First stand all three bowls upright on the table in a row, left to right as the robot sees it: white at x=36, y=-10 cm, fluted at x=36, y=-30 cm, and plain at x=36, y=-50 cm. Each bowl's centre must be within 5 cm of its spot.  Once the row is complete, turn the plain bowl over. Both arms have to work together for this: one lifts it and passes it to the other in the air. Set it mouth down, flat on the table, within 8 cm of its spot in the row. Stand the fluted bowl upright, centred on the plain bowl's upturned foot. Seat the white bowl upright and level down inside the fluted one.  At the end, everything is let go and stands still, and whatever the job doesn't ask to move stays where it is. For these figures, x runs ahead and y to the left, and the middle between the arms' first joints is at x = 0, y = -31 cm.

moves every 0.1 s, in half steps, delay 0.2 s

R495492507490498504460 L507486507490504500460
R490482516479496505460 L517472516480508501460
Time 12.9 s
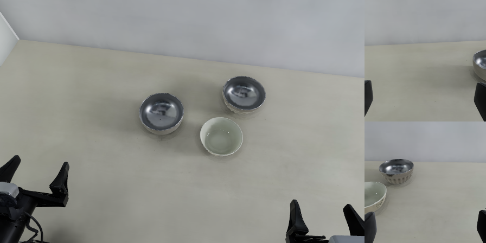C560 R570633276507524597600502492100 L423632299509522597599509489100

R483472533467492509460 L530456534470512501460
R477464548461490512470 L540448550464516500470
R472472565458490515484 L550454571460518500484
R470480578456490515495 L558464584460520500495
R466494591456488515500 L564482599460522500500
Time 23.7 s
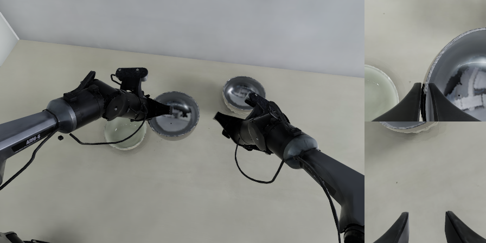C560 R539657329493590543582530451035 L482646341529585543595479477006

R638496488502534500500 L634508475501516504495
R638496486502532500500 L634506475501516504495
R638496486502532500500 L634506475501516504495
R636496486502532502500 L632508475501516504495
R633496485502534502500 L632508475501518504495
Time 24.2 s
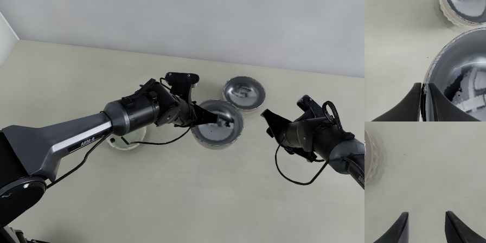C560 R569657327505590544568529432035 L511646336533586539592479468006

R631498485502534502500 L631508473501518504495
R610498489502528502500 L620534475503518504495
R588498494502522502500 L608558477503518504495
R548500498502512502500 L570590485501514504495
R520500499500506502500 L536610494501512504495
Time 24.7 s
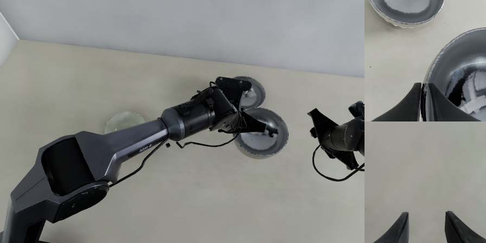C560 R596657325515589542551529419035 L538648331537586535588479458006

L516596499502510502495
L512576502504508499495
L509556503504508499495
L507542503504506499495
L505534503504506499495
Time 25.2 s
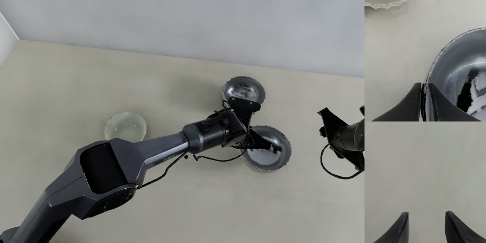C560 R600656325517589542548530418035 L544665329537587532586480453006

L503530504
L501526504
L500520502
L500516502
L500516500
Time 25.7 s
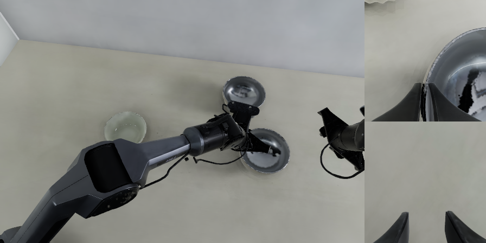C560 R600656325516589542547530417035 L545669329538587532585480452006

L500514502
L500514502
L500512500
L500508500
L500504500
hold
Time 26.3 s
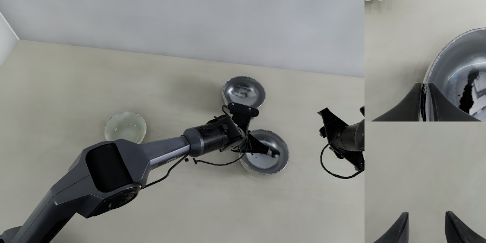C560 R600656325516589542547530417035 L545671329539586532585480451006

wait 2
R485500508500492498500 L500500500500500500521
R470500515499482494500 L500498500500500500521
R450498526496470490500 L498498498500500500514
R432496533496462486500 L496498499
R427494536495458485500 L484476490
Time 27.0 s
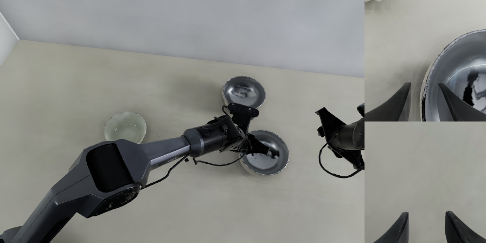C560 R598657326515589542551529419035 L545671329539586532585480451025

R427496536493456483500 L474452480
R429496536493454483500 L453422473498498502500
R428496534493454483500 L434402470498496502500
R428496534495454483500 L401426488499486504511
R426496534495456483500 L376458508497476505511
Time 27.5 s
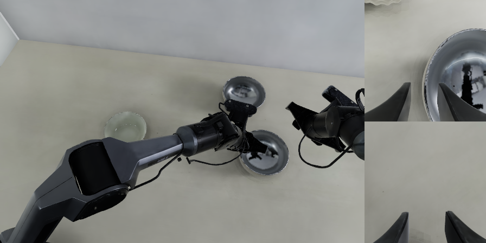C560 R583656334511590543574522437035 L541662327540586533585479451025

R423494537495452481500 L351492530497466505505
R419494539495450481500 L339506544496462503500
R417494540495448479500 L338508548498460500500
R415494540495448479500 L340504548500460500500
R415494538493448479500 L342502548500460500500
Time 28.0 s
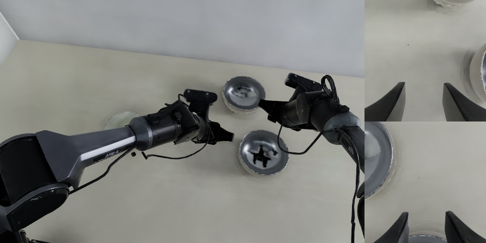C560 R567655342506590543592511464035 L514654330532587538593481467036

R417494538493448479500 L339502546500462500500
R417494538495448479500 L339504546500462500500
R417494538495448481500 L337504544500462500500
R417492538495450481500 L339504544500462500500
R417492536495450481500 L341504542500462500500
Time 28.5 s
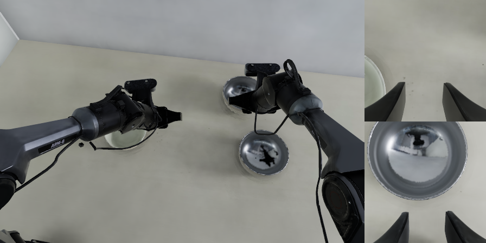C560 R549654351502591540600498499035 L480655341520586546598480494036

R427494528495456483500 L364504534498468500500
R439494522496464486500 L387502526498474500500
R463496510496478490500 L433502513498484500500
R482498503497490496500 L470502501498492498500
R492498499 L493502495
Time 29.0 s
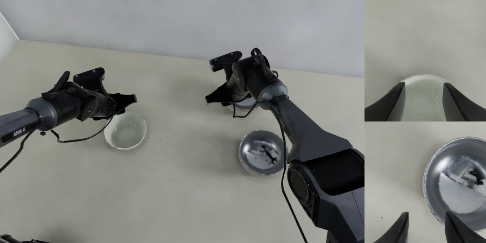C560 R534654358500593538595488530035 L451655350508586550596481518036

R494498499 L499502494
R496496499 L499504494
R496496499 L499504494
R496496499 L499502494
R496496499
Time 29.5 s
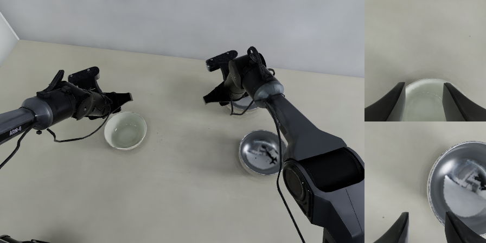C560 R533654358500593537594487533035 L449655350508586550596480520036

hold
hold
hold
R502516514
R506536525
R507552531
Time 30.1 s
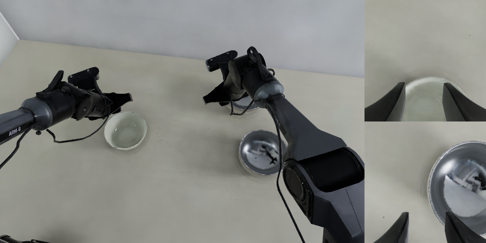C560 R533654358500593537594487533035 L449655350508586550596480520036

R507560533
R509552531
R508538527
R507530521
R505524519
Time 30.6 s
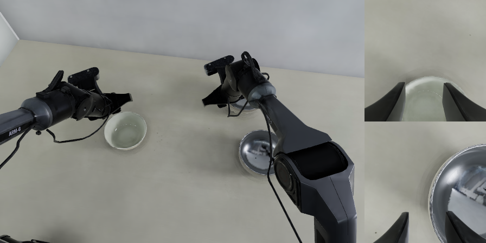C560 R533663362500593536593487534035 L449655349508586550596480520036

R505522517
R505520515
R505520515
R506518513
R506516513504500499491
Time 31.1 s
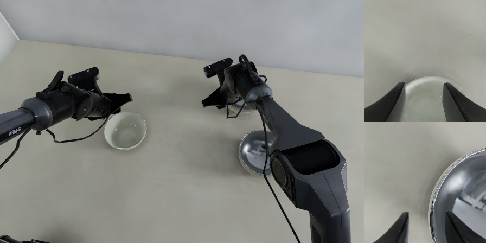C560 R533668364500593536593487534035 L449655349508587550596480520036

R506516513502500500491
R506512511502500500469
R505510507502500500473
R507506507502502500488
R507506505
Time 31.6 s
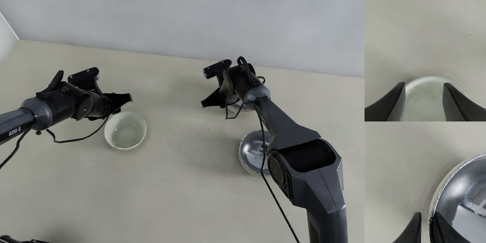C560 R533670365500593536593487534008 L449655349508587550596480520036

R505504505
R505504505
R507504505
R507504503
R504504501
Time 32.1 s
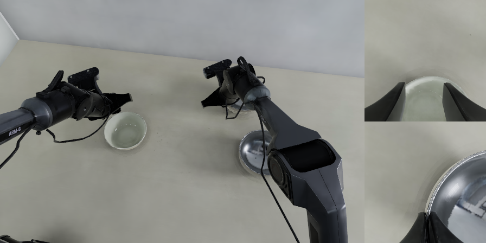C560 R533670366500593537593487534004 L449655349508587550596480520036

R504504499
R504504499
R504504499
R504504497
R504504499
R502504500
R502504498
R502504498
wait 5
R499474496
R497448492
R461448460
R425446435500498502497
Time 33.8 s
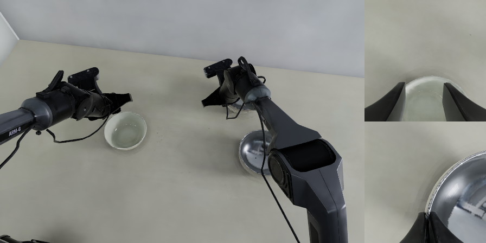C560 R534670366500593537593486533004 L449655349508587550596480520036

R392450418505498503497
R373456413507496505497
R375460413509496505497
R381464414509496505497
R383464413509498505497
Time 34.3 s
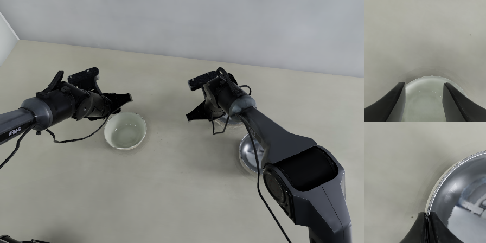C560 R520668349503595531593487533004 L449655349508587550596480520036

R383464415507498507497
R392472420507498507497
R399480423507498507497
R429490447507500505497
R451496471507500505497
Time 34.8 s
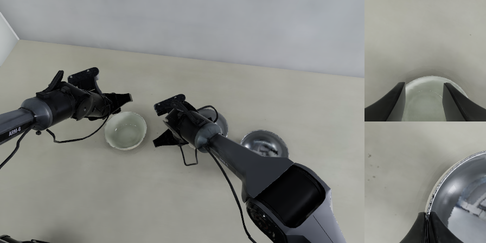C560 R499668330503595532593486534004 L449655349508587550596480520036

R472498492507498505497
R482504503505498505497
R484504503505498503497
R486508500
R488508498
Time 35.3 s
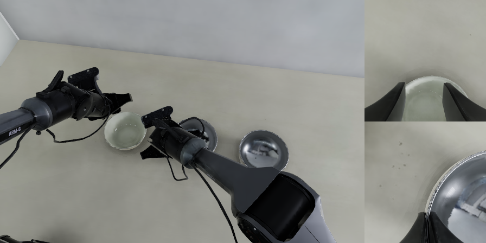C560 R493670325502594534593486533004 L449655349508587550596480520036

R489506496
R489506494
R489506494
R489506492
R489506494
R491506495
R493506495
R493506495
R493506495
R495506495
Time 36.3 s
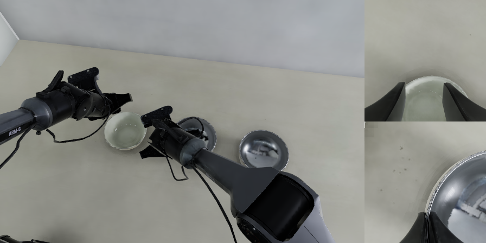C560 R492670326501594535594486533004 L449655349508587550596480520036

R495506495
R495504495
R497504494498498500523
R497504494498500500523
R497498494498500500515
R498480502
R499452496
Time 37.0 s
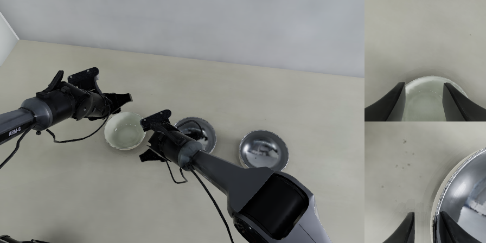C560 R492673324502594534593486534025 L449655349508587550596480520036

R500428488
R508394476
R517370469503500504500
R561390478501498508510
R599420488500496512510
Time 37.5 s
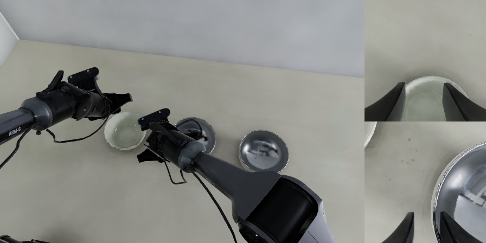C560 R491666322501594534593487534025 L449655349508587550596480520036

R634454503500494514505
R650472514501494516500
R653478520503494518500
R651478520505494519500
R649478519505494519500
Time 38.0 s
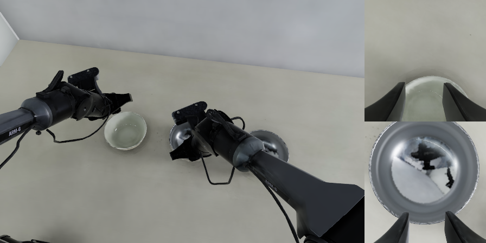C560 R514657319494595529593495537035 L449655349508587550596480520036

R649476519507492519500
R649476519507492519500
R651476518507490517500
R650478514505490517500
R647480509503488518500
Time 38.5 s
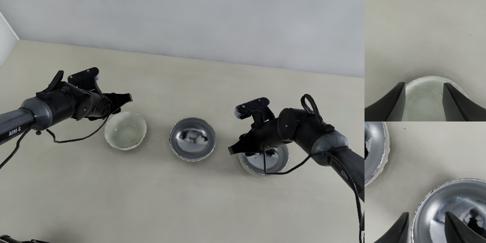C560 R546657322480594528592508538035 L449655349508587550596480520036

R625482506503488516500
R602482506504490512500
R559480505505492507500
R527480504505494503500
R507480503505496503500
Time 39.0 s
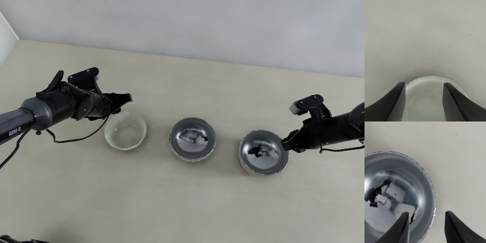C560 R573657323469591527589518541035 L449655349508587550596480520036

R503480504
R501480504
R503480504
R503484504
R503488504
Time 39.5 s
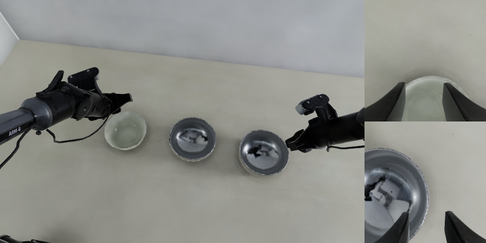C560 R575656323467591527588519543035 L449655349508587550596480520036

R502490502
R502492502
R500494500
R500496500
hold
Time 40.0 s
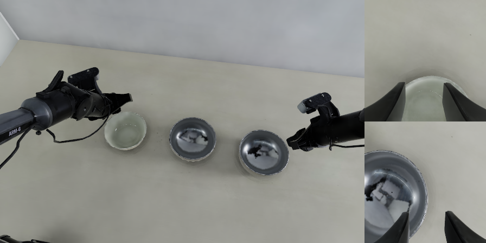C560 R575655324467590528588519544035 L449655349508587550596480520036

hold
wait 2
R496522501
R492542503
R487558506
R487564508
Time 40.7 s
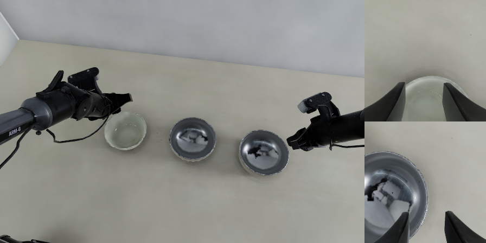C560 R575655324467590529588519544035 L449655349508587550596480520036

R485558508
R489544506
R489538506
R490534504
R490534502
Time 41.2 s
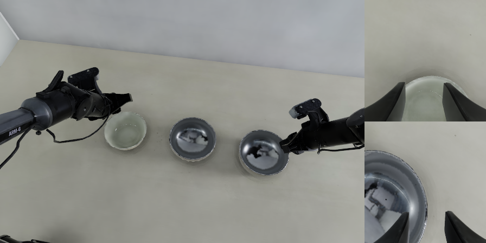C560 R573663326467590529588518544035 L449655349508587550596480520036

R490534502
R490532502
R492530499
R492526499496500499492
R492526499496500499492
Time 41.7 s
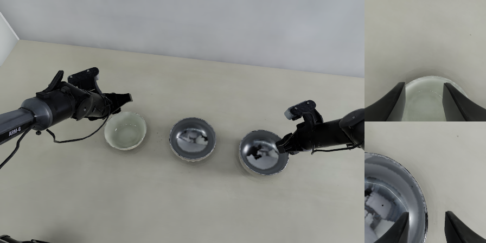C560 R572667327467590529588518544035 L449655349508587550596480520036

R493524497496500501469
R497520496496500501472
R497516496496500501488
R497516496
R497516496
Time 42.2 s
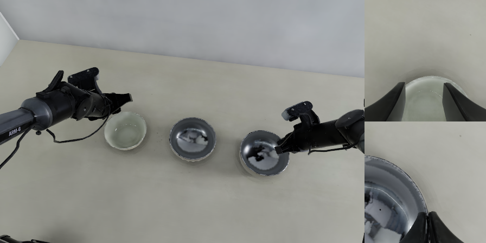C560 R571668327467590529588518544004 L449655349508587550596480520036

R497514496
R497514496
R499514496
R499512496
R499512496
R499510496
R499510494
R499510494
R499510496
R500478498500500498497 L523492502505496491500
R500448502502502498497 L547484505509494480500
R513434516512506488497 L576470508515488465500
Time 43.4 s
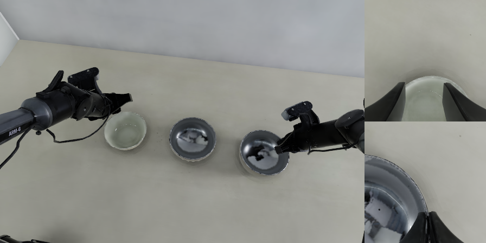C560 R571669328467590529588518544004 L449655349508587550596480520036

R521420533527510479497 L599460509517486457500
R526424548540514471497 L608454505518486450500
R529436556545516466497 L609450501516486447500
R521444553547514466497 L607448495513486445500
R514442552547512466497 L604446489511486444500
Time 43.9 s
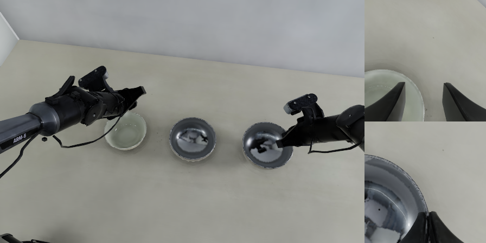C560 R573662331478589540591505540004 L464649350522578558587457525036

R502432550551508467497 L601444484507488444500
R494424550553506467497 L598442480505490444500
R481416544554504469497 L596438477503492443500
R472408541556502471497 L593438473501492443500
R459402533558498472497 L588436468499494441500
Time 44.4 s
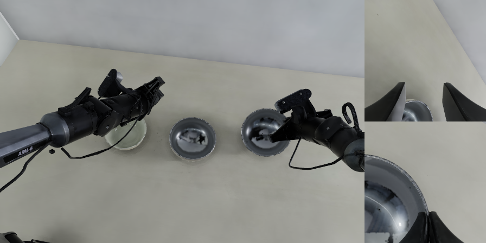C560 R573656340499577564591474533004 L484639347543563565562428529036

R448398527559496474497 L583436464497496442500
R436392516559494478497 L579434461495498442500
R426388508561490478497 L576434457493500444500
R418386495562488480497 L572434454493502446500
R413386488562486484497 L569434452491502447500
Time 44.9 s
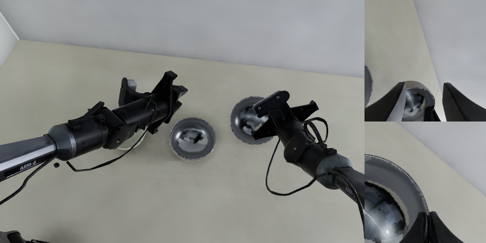C560 R562646344508552585582448524004 L501628341560545566528411535036

R409386474561484488497 L558440458490502451500
R405386465561484490497 L547446462491502457500
R417394461556484495497 L530462475495502470500
R431404462548486498497 L518474485497502482500
R462422476535492503497 L511486492500500490500
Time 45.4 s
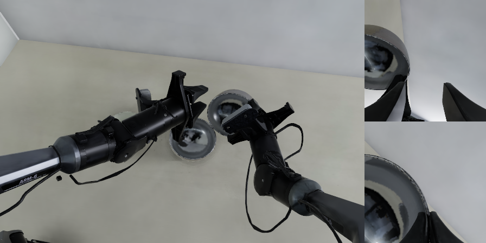C560 R542633339500521598572432515004 L513617333572528564500409541036

R484438488525498504497 L507490495501500494500
R497448496517500505497 L507490495
R502452498515500506497 L505492495
R504456497513500506497 L505492495
R504456497513500506497 L504494497
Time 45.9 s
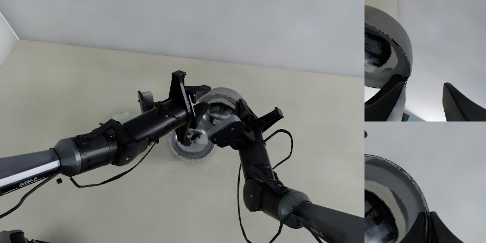C560 R535628335495509599570429510004 L514616332573526564494410543036

R502462500511500504497 L502494498
R500476500509500503497 L502496500
R498486500
R498492502
R496496503
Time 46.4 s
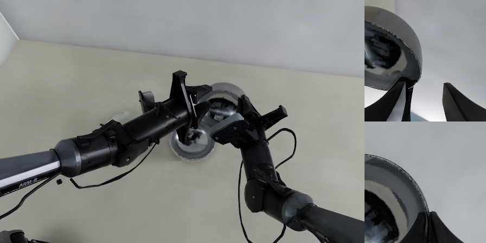C560 R536623335496504600571430506004 L514615331573524564494409541036

R496498501
hold
hold
L511508518
L524518535
L536522547
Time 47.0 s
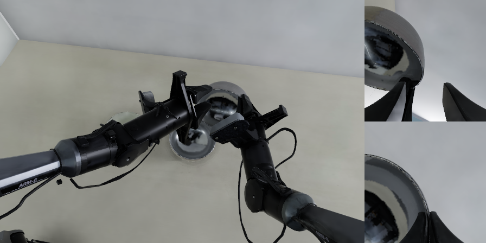C560 R535622335495503600571430506004 L515615331573524564494409541036

L538524549
L533522543
L524516535
L521512529
L518510525
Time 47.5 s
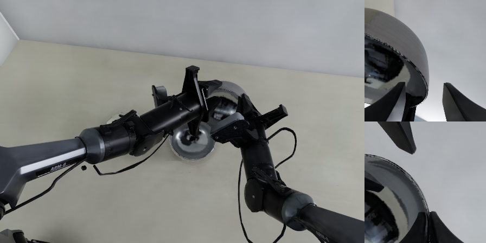C560 R535622335495503600571430505004 L521618338574524563494409542036

L518508521
L515510520
L513510520
L511512518
L509512517500500500491
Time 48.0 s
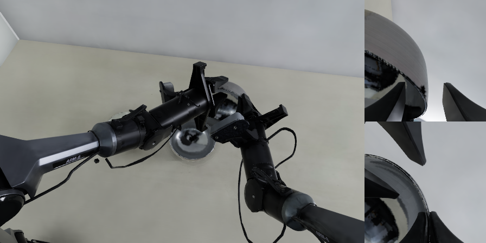C560 R535622335495503600571430505004 L525619341574523563493409541036

L508514515498500502491
L506512513498500502468
L504508512500500500472
L500508510498500500487
L499510508500500502495
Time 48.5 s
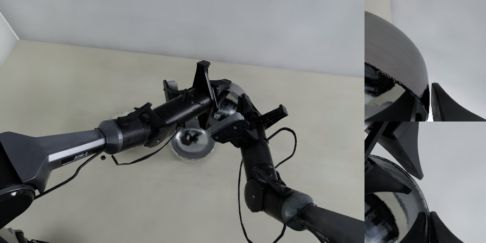C560 R535622335495503600571430505004 L527620343574523563493409541009

L499510508501500504495
L499510508503500504495
L499510508
L499508508
L497508507
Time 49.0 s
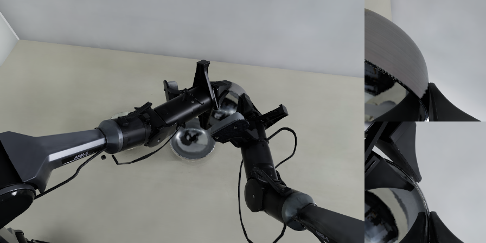C560 R536622335495503600571430505004 L527620343574523563492410542005

L497506507
L497506507
L497506505
L497504505
L495504505
R498498500500500500523 L495504505
R498498500500500500523 L497504505
R500500500500500498514 L496502503
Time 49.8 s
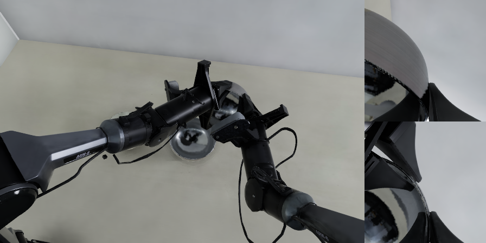C560 R536622335496503600572430505008 L527620343574523563493409541005

R508502501 L505488491
R508504501 L506484489497500494496
R508506501 L505482491497500494496
R508506474 L505482491
R508506446 L505482491
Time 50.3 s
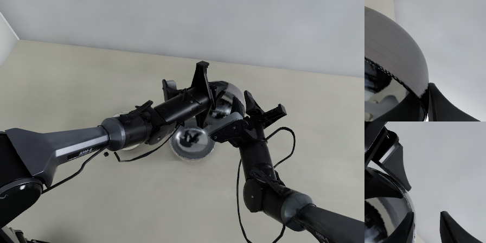C560 R534621335494502600572431505025 L526624346573526564496409541005

R532508424495500505500 L503484493
R553510415489500510500 L502490498
R555508441483498523510 L500494502
R546510468479496532510
R534512484473494537505 L522504498508504499496
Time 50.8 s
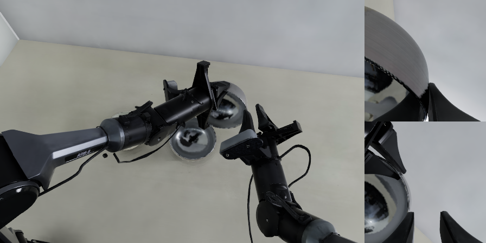C560 R540619323495503600574433505028 L526622344574525563495409542005

R528514487471494535500 L546510497516508497496
R531514481469496535500 L575520490526514496496
R535510478467500536500 L593532485532518497496
R540508471467504536500 L599544476536518496496
R545510464467508534500 L600546470538518496496
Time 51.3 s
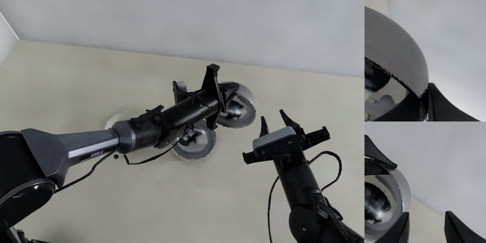C560 R550619319493516598589456514034 L534623343577518561495406535005

R550514456466512530500 L597550460539518494496
R555516449466516528500 L592552455541516493496
R558520442466520526500 L585556446543514491496
R559520438467524523500 L578560441543512491496
R558522432469528523500 L562558444537510492496
